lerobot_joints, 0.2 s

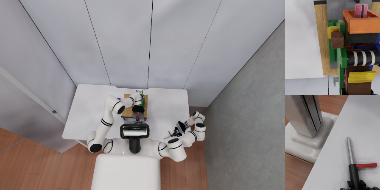R joints 35 76 29 34 -56 71 -139, 223 -336 18, -24 39 -89, 91 42 -6, 17. L joints -138 -86 33 -78 50 -28 105, 461 13 273, 53 -1 -85, 2 100 0, 40. Camera -178 -48 1465, 48 2 -88, 6 -100 0
{"right_j1.pos": 35.1, "right_j2.pos": 76.0, "right_j3.pos": 29.1, "right_j4.pos": 34.3, "right_j5.pos": -55.8, "right_j6.pos": 71.5, "right_j7.pos": -138.5, "right_grip.pos": 30, "left_j1.pos": -138.3, "left_j2.pos": -85.6, "left_j3.pos": 32.6, "left_j4.pos": -78.4, "left_j5.pos": 49.8, "left_j6.pos": -28.3, "left_j7.pos": 105.2, "left_grip.pos": 73}

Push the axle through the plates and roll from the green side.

{"right_j1.pos": 34.8, "right_j2.pos": 73.4, "right_j3.pos": 29.2, "right_j4.pos": 38.5, "right_j5.pos": -55.8, "right_j6.pos": 71.1, "right_j7.pos": -136.4, "right_grip.pos": 0, "left_j1.pos": -138.3, "left_j2.pos": -85.6, "left_j3.pos": 32.6, "left_j4.pos": -78.4, "left_j5.pos": 49.8, "left_j6.pos": -28.3, "left_j7.pos": 105.2, "left_grip.pos": 0}
